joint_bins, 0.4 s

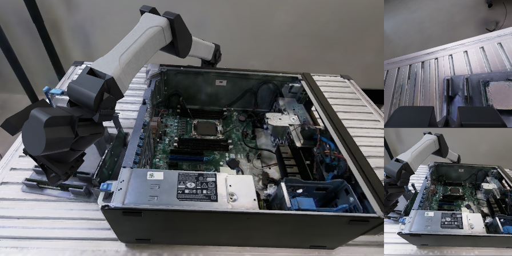R joints -9 153 137 -38 36 61, 606 -169 35, 37 -66 -66, -93 -25 -27, 3. Camera 738 188 489, -66 -21 -72, -36 93 6

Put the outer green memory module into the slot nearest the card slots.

129 130 131 126 130 129 10
